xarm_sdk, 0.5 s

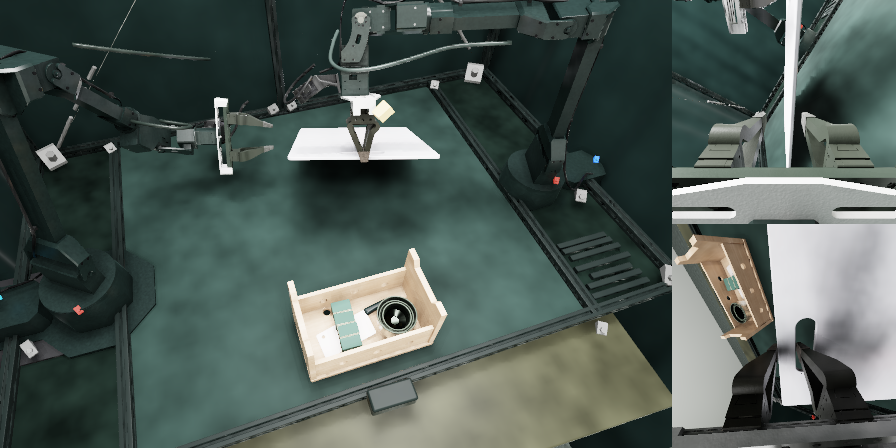R 34 -63 189, -53 14 -84, 80 -26 -55, 23. L 205 82 119, -17 -98 -11, -52 18 -83, 39. Camera -461 150 705, 56 -19 -81, -31 -95 1
right.set_servo_cartesian([33.7, -63.2, 189.3, -146.9, 1.5, 73.0])
right.set_gripper_position(360)
left.set_servo_cartesian([204.6, 82.3, 118.9, -97.5, -32.9, 174.4])
left.set_gripper_position(603)

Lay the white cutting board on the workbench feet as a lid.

right.set_servo_cartesian([42.7, -57.9, 202.5, -146.4, 0.1, 70.6])
right.set_gripper_position(0)
left.set_gripper_position(608)
